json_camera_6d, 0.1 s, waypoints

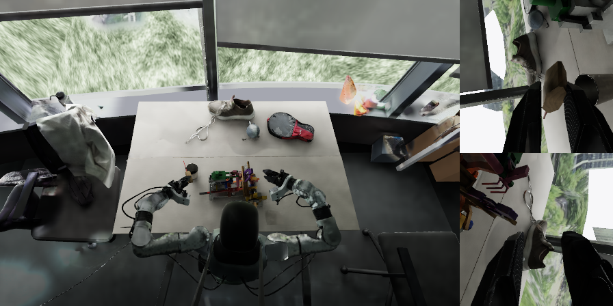R 151 89 973, -78 -28 56, -24 -69 -68, 30. L -180 117 1022, 61 -43 67, -24 71 67, 16. Camera 1154, 2 -46 -89
{"right": {"position": [0.151, 0.089, 0.973], "rotation": [-0.580, 0.663, -0.473, -0.241, -0.695, -0.677], "gripper": 0.030}, "left": {"position": [-0.180, 0.117, 1.022], "rotation": [0.759, 0.564, -0.325, -0.240, 0.706, 0.666], "gripper": 0.016}}

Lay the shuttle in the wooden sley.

{"right": {"position": [0.135, 0.087, 0.969], "rotation": [-0.503, 0.745, -0.438, -0.329, -0.634, -0.700], "gripper": 0.031}, "left": {"position": [-0.153, 0.113, 1.004], "rotation": [0.727, 0.561, -0.395, -0.123, 0.673, 0.730], "gripper": 0.000}}
